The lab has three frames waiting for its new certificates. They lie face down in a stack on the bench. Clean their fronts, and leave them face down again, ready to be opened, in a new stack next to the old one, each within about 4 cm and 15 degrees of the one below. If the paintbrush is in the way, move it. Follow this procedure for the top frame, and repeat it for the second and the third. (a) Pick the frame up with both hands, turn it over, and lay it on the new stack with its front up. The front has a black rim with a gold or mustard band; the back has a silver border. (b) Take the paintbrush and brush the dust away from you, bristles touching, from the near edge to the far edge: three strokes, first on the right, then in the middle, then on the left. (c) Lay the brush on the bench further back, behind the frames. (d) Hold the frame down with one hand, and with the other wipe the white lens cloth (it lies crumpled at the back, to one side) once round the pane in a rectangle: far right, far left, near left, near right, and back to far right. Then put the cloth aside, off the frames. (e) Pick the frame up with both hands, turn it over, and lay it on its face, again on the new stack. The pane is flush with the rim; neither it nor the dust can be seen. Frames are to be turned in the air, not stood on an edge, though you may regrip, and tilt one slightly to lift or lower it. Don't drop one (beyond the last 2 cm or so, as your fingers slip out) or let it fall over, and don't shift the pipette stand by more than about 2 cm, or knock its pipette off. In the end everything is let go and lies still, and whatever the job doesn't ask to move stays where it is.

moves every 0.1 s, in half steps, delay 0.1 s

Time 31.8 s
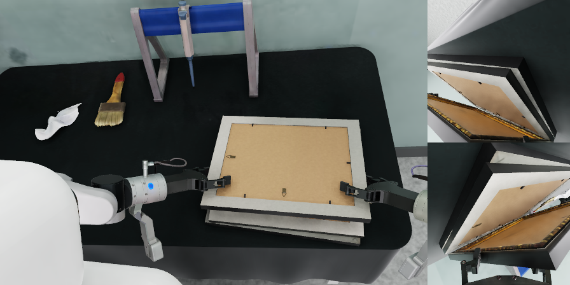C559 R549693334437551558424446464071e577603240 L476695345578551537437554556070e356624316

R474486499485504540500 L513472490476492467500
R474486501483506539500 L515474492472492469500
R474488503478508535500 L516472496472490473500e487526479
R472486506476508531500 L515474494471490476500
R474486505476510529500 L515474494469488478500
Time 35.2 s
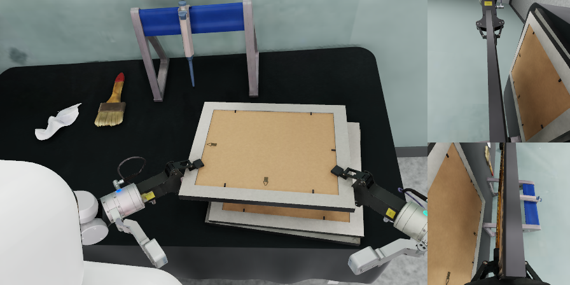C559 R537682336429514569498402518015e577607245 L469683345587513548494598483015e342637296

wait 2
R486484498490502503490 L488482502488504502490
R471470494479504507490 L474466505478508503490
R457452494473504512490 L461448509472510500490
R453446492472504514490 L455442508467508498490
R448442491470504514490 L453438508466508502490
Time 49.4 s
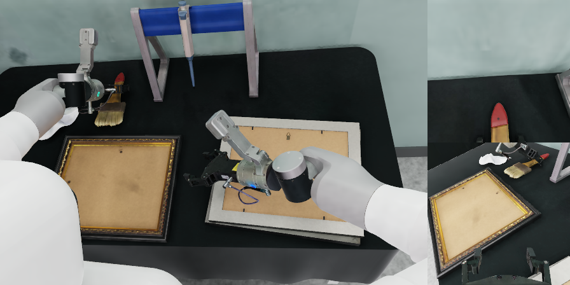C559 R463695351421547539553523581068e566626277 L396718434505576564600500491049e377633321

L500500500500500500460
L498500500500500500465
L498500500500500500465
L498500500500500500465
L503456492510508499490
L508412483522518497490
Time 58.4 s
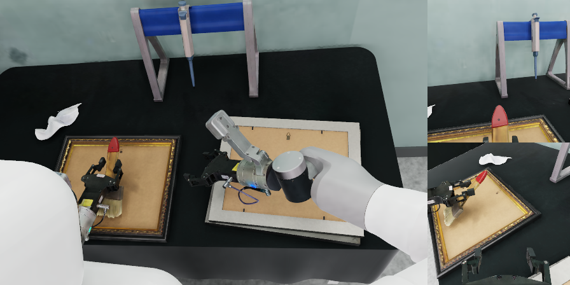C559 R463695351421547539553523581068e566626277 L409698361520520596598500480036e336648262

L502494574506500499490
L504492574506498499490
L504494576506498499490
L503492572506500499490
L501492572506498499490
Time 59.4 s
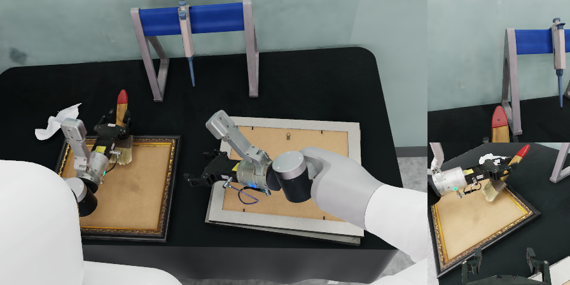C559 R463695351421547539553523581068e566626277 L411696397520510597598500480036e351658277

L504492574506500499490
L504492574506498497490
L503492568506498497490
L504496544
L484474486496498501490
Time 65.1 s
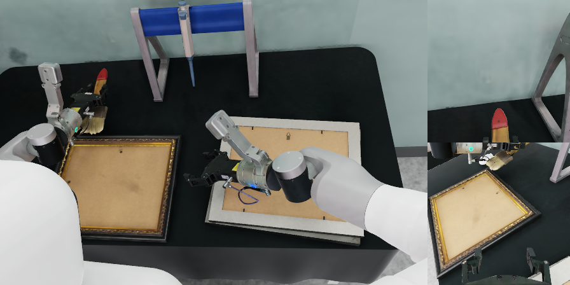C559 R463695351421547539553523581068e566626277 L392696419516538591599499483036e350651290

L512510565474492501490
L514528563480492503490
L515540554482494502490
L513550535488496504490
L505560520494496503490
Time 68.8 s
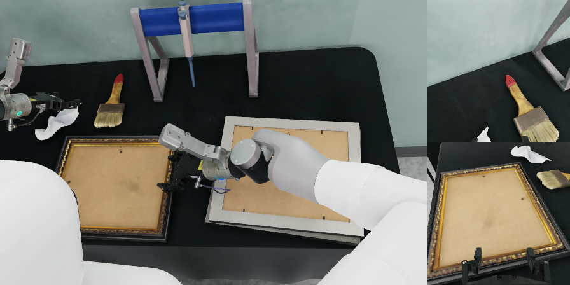C559 R442703352417552522527501596068e552632293 L369696410530572563590500457068e336633292

R492546499 L436498454495510505500
R496548499500498498500 L434500454495510507500
R498536498 L436500454495512507500
R500520498e493516495 L437500454493510505500
R502512498e497512492 L442502459493508505500
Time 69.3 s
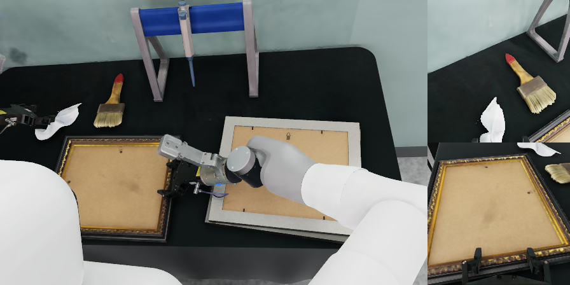C559 R440712352417553520524499597068e547636295 L355696398534576555585501447068e329625285

R502508500 L456502471497506504500
R502508500 L467504476497508504500
R500508500 L471506478495508505500
R500508500 L472506484494506503500
R502508500 L476502489496506502500
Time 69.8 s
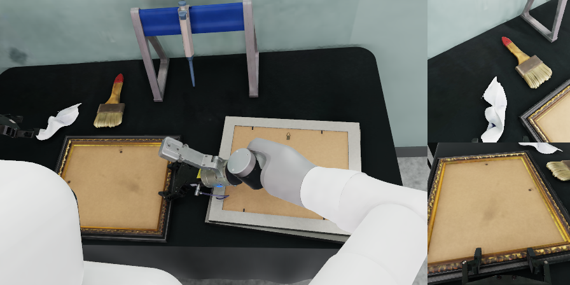C559 R440714352417552520524500597068e546638294 L347697390536580549580500441068e327621282

R502508500 L481502490
R502510498 L485502492498504502500
R504512498 L485502490498506502500
R504512498 L485502492498504502500
R506514497 L485502492498504502500
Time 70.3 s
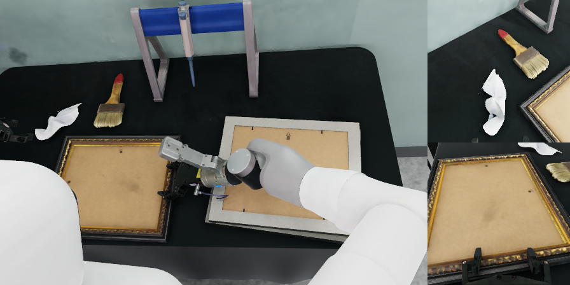C559 R440714352417551521524499597069e546638295 L343698388537581545577500437068e327621282

R506514497 L487500496
R506514497 L492498501
R508512497 L496498501
R507514495
R507514495
R507512495
R507512495
R507512495
R507514495
R507514495
R507512495 L517504526
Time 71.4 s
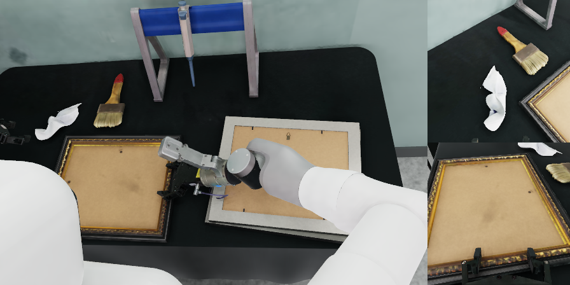C559 R439714352417551520523499597069e546638295 L342698387537582544577500436068e327621283

R507512495 L535510550
R507514495 L543508553
R507514495 L538522547500498498500
R507512495 L534536548
R507512495 L533538538
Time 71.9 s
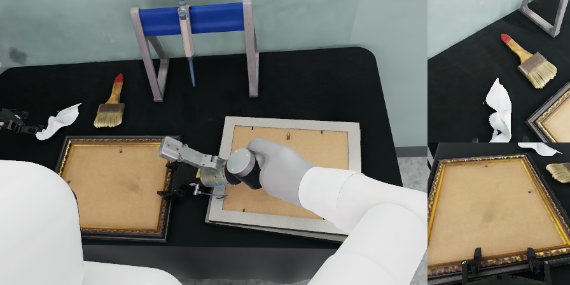C559 R439714352417551520523499597069e546638295 L348702397536582545577501436068e333626291

R507512495 L524548527
R507514495 L514564518500498500500
R507514495 L511564511
R507512495 L508542503
R507512495 L502526500
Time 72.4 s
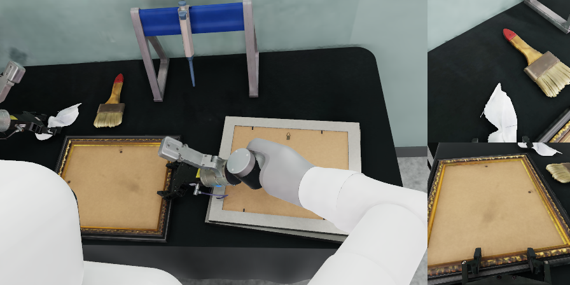C559 R439714352417551520523499597069e546638295 L352714403536582545578500437068e342633300

R507512495 L502514500500500500494
R507512495 L502506500500500500494
R507514495 L502502500500500500488
R507514495 L502502500500500500488
R507512495 L502502500500500500488
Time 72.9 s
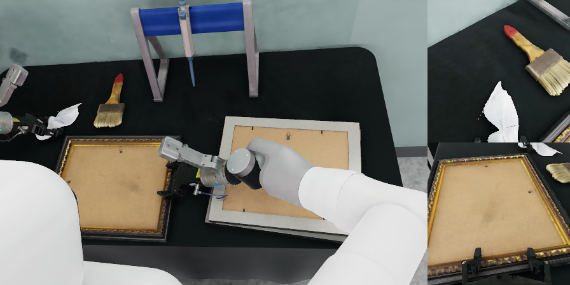C559 R439714352417551520523499597069e546638295 L352716403536582545578501437058e343634301

R507512495 L502502500500500500488
R507514495 L502502500500500500488
R507514495 L502500500500500498488
R507512495 L502500500500500498488
R507512495 L500500500500500500488
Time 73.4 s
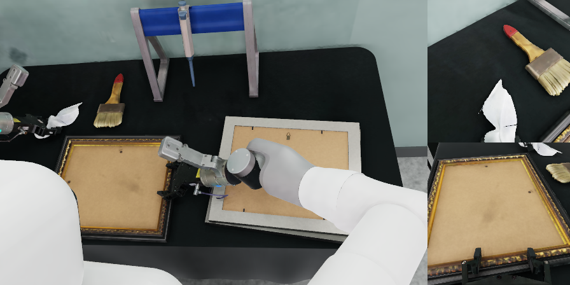C559 R439714352417551520523499597069e546638295 L352717403536582545578500437041e343634301

R507512495 L500500500500500500488
R507512495 L500498502500500500494
R507514495 L500498500500500500494
R507514495 L507452495504488503494
R507512495 L513406492509474505504
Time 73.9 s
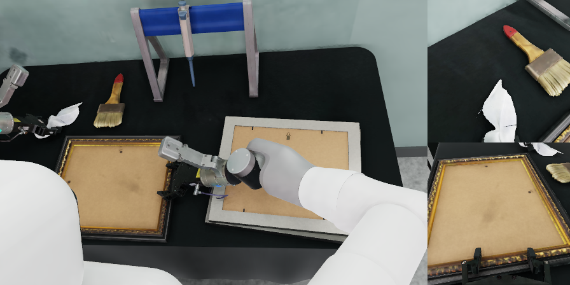C559 R439714352417551521523499597069e546638295 L353715403535582546579501439040e342633299

R507512495 L537390475511474507500
R507512495 L560404462509478507500
R507514495 L546450470504492503500
R507514495 L518484486
R507512495 L498500496
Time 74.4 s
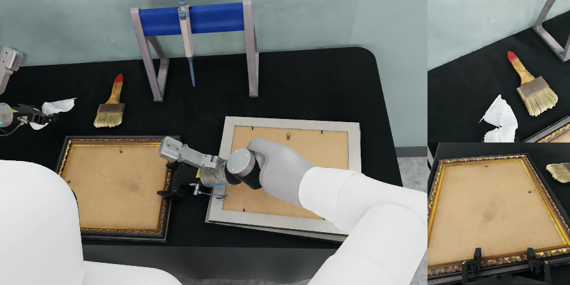C559 R439714352417551521523499597069e546638295 L361696398522579557589508454040e330628285

R507512495
R507512495
R507514495
R507514495
R507512495
R507512495
R507512495 L523490487502494502500
R507512495 L547478476504490503500
R507514495 L566476465502494502500
R507514495 L547484476
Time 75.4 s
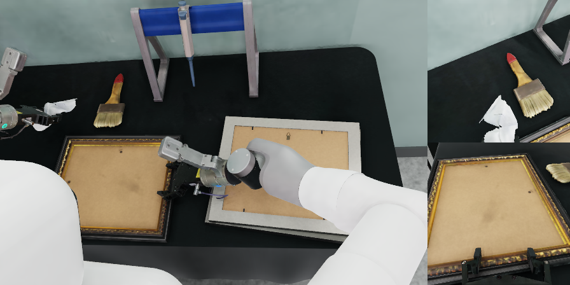C559 R439714352417551521523499597069e546638295 L366693395518579559591510460040e329628282

R507512495 L548490478502498500500
R507512495 L557494472
R507512495 L576496464500498500500
R507514495 L553498475
R507514495 L555500477
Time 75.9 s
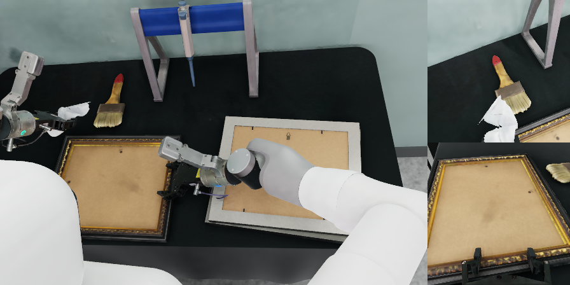C559 R439714352417551521523499597069e546638295 L379690388515578560592511463040e330632281

R507512495 L559504474
R507512495 L576506468
R507512495 L554504479
R507514495 L554508479500504498500e509510509
R507514495 L561512476500506500500e512512513
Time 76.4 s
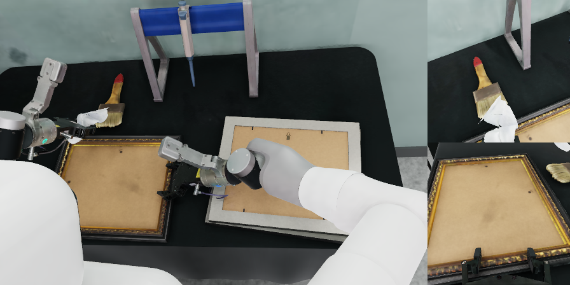C559 R439714352417551521523499597069e546638295 L392691383515578560592511463040e333638281

R507512495 L577514472500508498500
R507512495 L554508481
R507512495 L552514481498506498500
R507512495 L562522478496510499500
R507514495 L575526472496512497500e521514519
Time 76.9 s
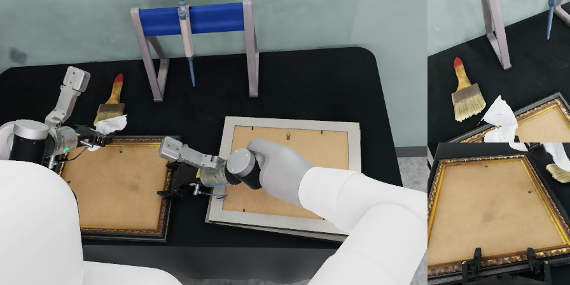C559 R439714352417551521523499597069e546638295 L406694377518579559590511458040e337642283

R507514495 L550516483498508498500e510502517
R507512495 L547522486498512498500
R507512495 L554532485496518497500
R507512495 L564542478493520495500
R507512495 L541526489496512497500
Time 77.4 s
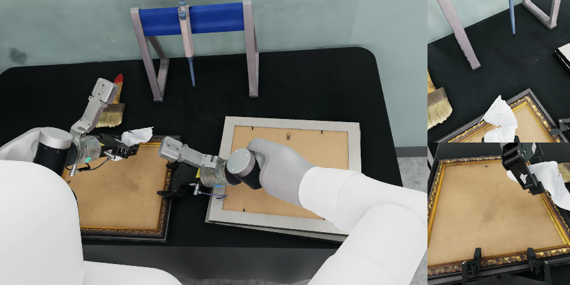C559 R439714352417551521523499597069e546638295 L420701372527580553585507447040e341644287

R507514495 L529538492493518495500
R507514495 L528556494491530493500
R507512495 L512546496492520499500
R507512495 L496530502
R507512495 L500526502
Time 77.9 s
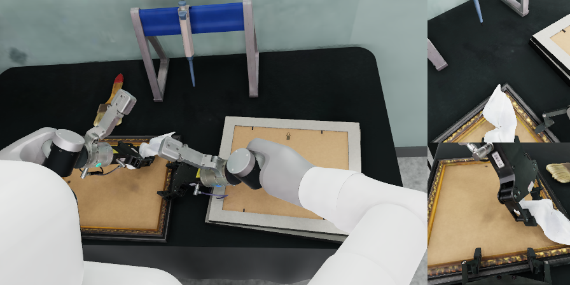C559 R439714352417551521523499597069e546638295 L427710370538582543575500434040e342643291

R507514495 L472522502
R507514495 L442512502
R507512495 L432504507
R507512495 L432504505
R507512495 L428504503
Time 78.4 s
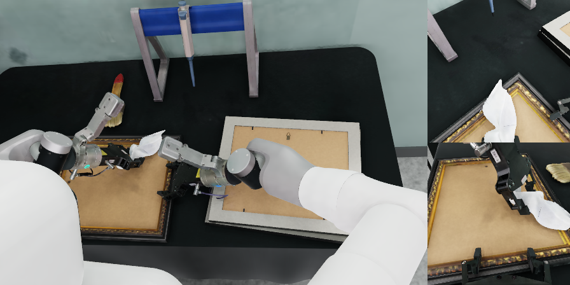C559 R439714352417551521523499597069e546638295 L418713371539582543574500433040e338639288

R507512495 L432506505
R507514495 L434504505
R507514495 L428504503
R507512495 L430506505
R507512495 L432506505
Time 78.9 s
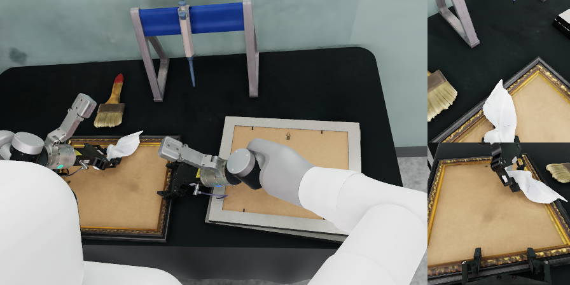C559 R439714352417551521523499597069e546638295 L402713372539582543575500433040e332632284

R507514495 L428504503
R507512495 L432504503
R507512495 L432506503
R507514495 L428506503
R507514495 L432506503
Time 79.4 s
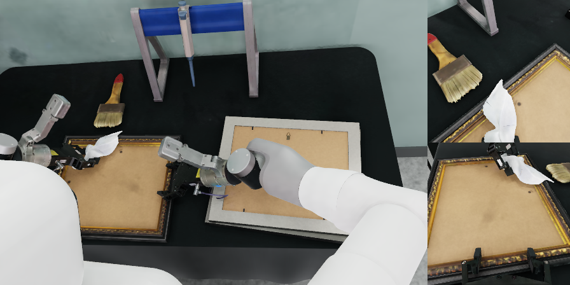C559 R439714352417551521523499597069e546638295 L386713373539581543574500433040e328626281

R507512495 L458506469
R507512495 L482506438
R507512495 L495508434
R507514495 L497506432
R507514495 L494506424
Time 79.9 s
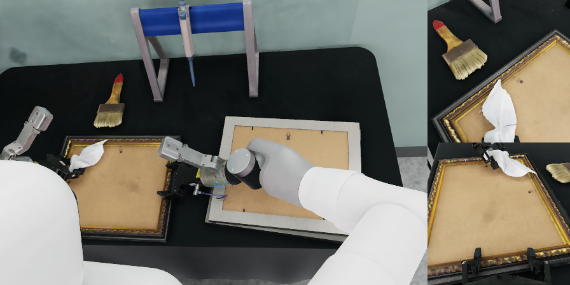C559 R439714352417551521523499597069e546638295 L379713364538582544575501434040e324618275

R507512495 L493506432
R507512495 L495506432
R507512495 L496506424
R507514495 L495506432
R507514495 L493506430
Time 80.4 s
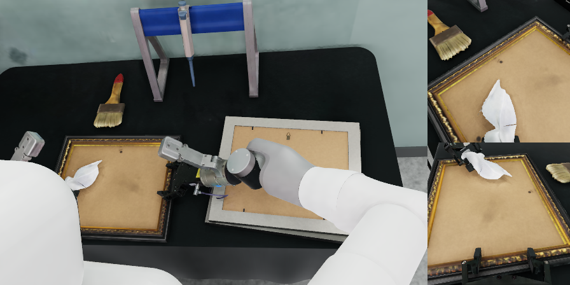C559 R439714352417551521523499597069e546638295 L378713348538581544575501434040e321607269

R507512495 L494506424
R507512495 L495508432
R507512495 L527508458
R507514495 L558506478
R507514495 L569504485
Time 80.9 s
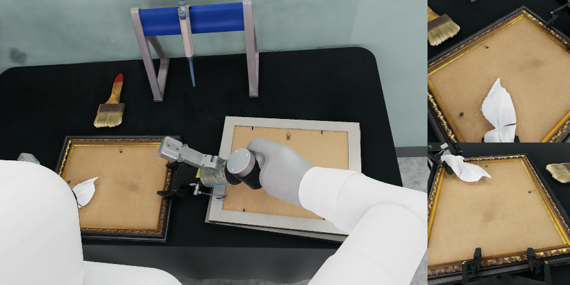C559 R439714352417551521523499597069e546638295 L379713337536582544575502434040e320601267

R507512495 L575502488
R507512495 L577502490
R507512495 L575500490
R507514495 L573500490
R507514495 L577500490
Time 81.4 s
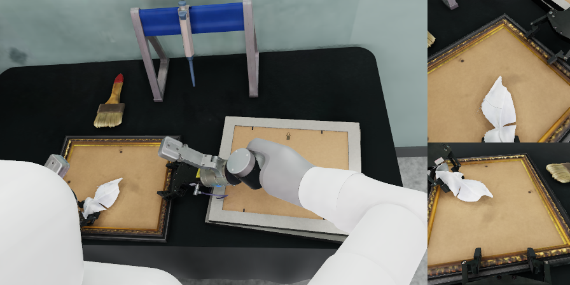C559 R439714352417551521523499597069e546638295 L395714335536582544575502434040e321610269

R507512495 L573498490
R507512495 L573498490
R507512495 L576498492
R507514495 L574498492
R507514495 L572494495
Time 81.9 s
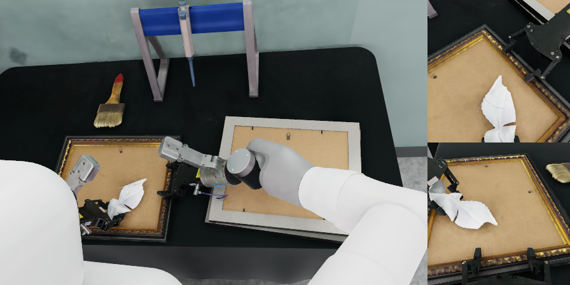C559 R439714352417551521523499597069e546638295 L412714333537582543575501434040e325623273

R507512495 L572490495
R507512495 L568486495
R507512495 L540490527
R507514495 L518492560
R507514495 L505492568
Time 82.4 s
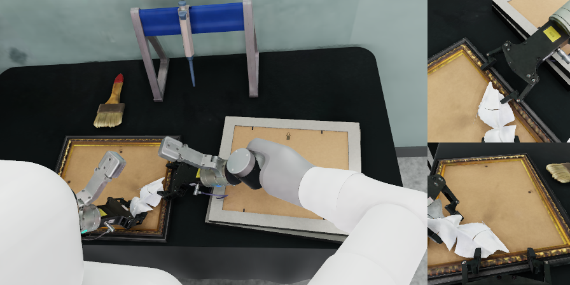C559 R439714352417551521523499597069e546638295 L425712335538583542574500433040e330634277

R507512495 L507494568
R507512495 L507500572e523526521
R507512495 L505498568e523524519
R505514491 L505496570
R505514491 L505502572
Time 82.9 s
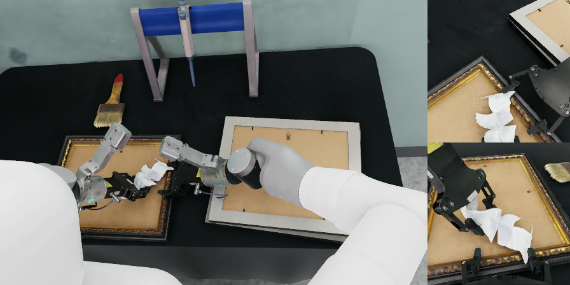C559 R440714353417551521524499597070e546638295 L425712351538583542575500433040e335639283

R505514491 L509498567
R503514490 L517496566
R503514490 L519500568
R503514490 L514502559
R503514490 L500472534504500499500
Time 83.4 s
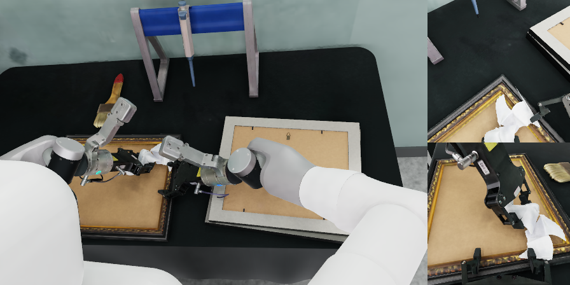C559 R440714353417551521524499597070e546638295 L426713368538582543575500434040e341642290

R505514489 L490442517506498499500
R505514491 L486424514506496497500
R505514491 L489450511
R505514491 L474462519506496499500
R505514491 L457464528506494499500
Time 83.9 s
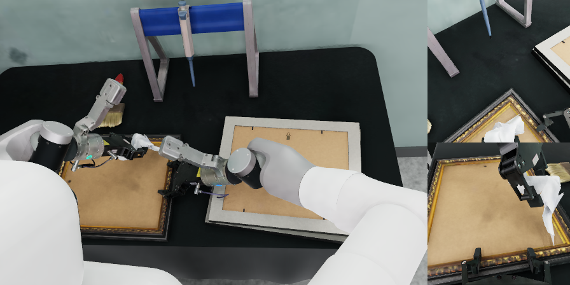C559 R440714353417551521524499597069e546638295 L424701372538580546576501435040e339638291

R505514491 L446458535506494499500
R505514491 L465470525
R511500491 L459482529502496500500
R517488490 L448490535502494500500
R521478493 L432488547504492501500
